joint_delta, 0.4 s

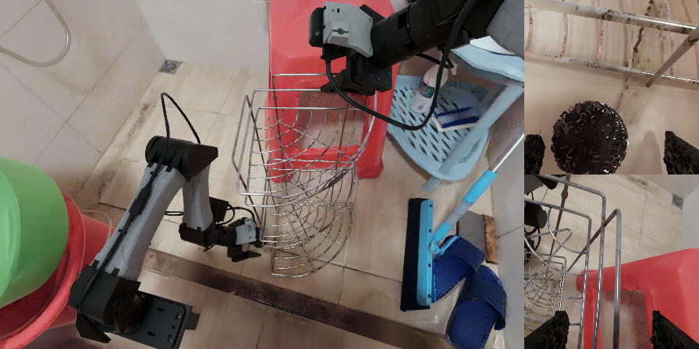R joints 29 122 125 -57 -32 -69, 420 24 564, 18 70 -69, 91 14 39, 53. L joints -5 178 55 50 39 62, 254 179 21, 19 -65 -73, -96 -30 2, 76. Camera 51 0 885, 45 22 -87, 25 -96 -12

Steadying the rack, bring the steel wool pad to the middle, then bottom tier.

R505506479538521516482 L494508513514500480481
